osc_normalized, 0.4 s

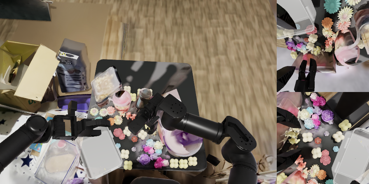R 430 27 113, -7 12 -99, 64 77 5, 62. L 402 198 144, 21 -79 -57, 15 -55 82, 94. Camera 59 42 1137, 49 2 -87, 5 -100 1

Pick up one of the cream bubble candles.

[-0.010, 0.021, -0.175, -0.068, 0.020, 0.095, -0.33, 0.000, 0.000, 0.000, 0.000, 0.000, 0.000, -1.00]
